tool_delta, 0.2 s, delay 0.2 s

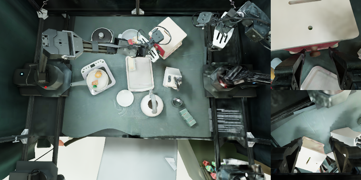R 343 695 344, -1 100 0, -40 0 -92, 60. L 110 879 399, 55 74 39, 58 0 -81, 47. Camera 946, -1 98 18, 100 1 0

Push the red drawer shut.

R500500500500500500501 L510494499500502499501
